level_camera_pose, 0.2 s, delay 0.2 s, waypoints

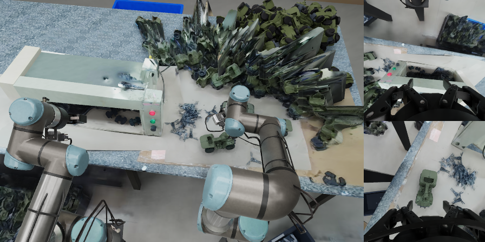R 215 1123 670, -4 100 6, -35 -7 93, 88. L -420 854 549, -2 89 46, -100 0 -4, 88. Camera 1269, 0 84 54, 100 0 0
R554781418496600506465493593088 L395713387498589546400500496088

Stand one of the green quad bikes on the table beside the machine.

R547793416500600500484500599088
